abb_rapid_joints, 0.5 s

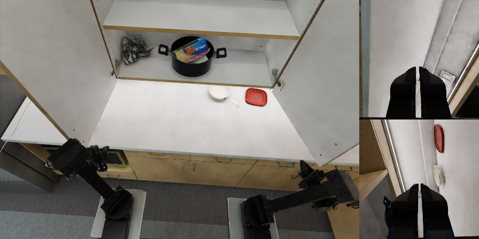R joints -81 31 42 -85 -82 115, 252 -571 217, 99 1 -14, -14 13 -98, 3. L joints 56 15 66 64 -61 -112, 286 431 184, 89 -4 -45, 44 23 87, 3. Camera -176 42 1183, 56 1 -83, 5 -100 2
T_ROB_R: MoveAbsJ [-81.0,31.2,41.8,-85.3,-81.8,114.7], vmax, fine, tool0;
T_ROB_R: g_MoveTo 2.6;
T_ROB_L: MoveAbsJ [56.5,15.4,65.6,64.2,-61.2,-112.3], vmax, fine, tool0;
T_ROB_L: g_MoveTo 3.3;

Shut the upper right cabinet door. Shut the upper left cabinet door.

T_ROB_R: MoveAbsJ [-83.6,25.3,14.7,-102.0,-99.9,138.9], vmax, fine, tool0;
T_ROB_R: g_MoveTo 2.2;
T_ROB_L: MoveAbsJ [80.7,20.0,40.2,98.8,-90.2,-125.7], vmax, fine, tool0;
T_ROB_L: g_MoveTo 2.8;
